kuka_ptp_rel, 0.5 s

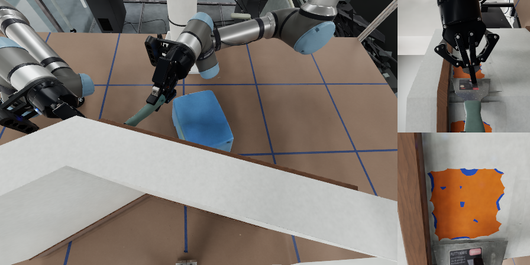R joints 50 -64 84 2 93 123, 655 -186 348, 66 73 -20, -15 -13 -98, 0. L joints -21 -140 -79 -166 -43 68, 563 -70 359, 90 -43 -5, -4 3 -100, 26. Camera 803 9 703, -41 7 -91, 6 100 5

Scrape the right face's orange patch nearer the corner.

R: PTP_REL {A1 -0.45, A2 0.10, A3 0.46, A4 -0.56, A5 -0.42, A6 -0.16}
R: GRIP(0.0)
L: PTP_REL {A1 0.11, A2 0.74, A3 -0.96, A4 0.17, A5 0.10, A6 0.07}
L: GRIP(0.5)
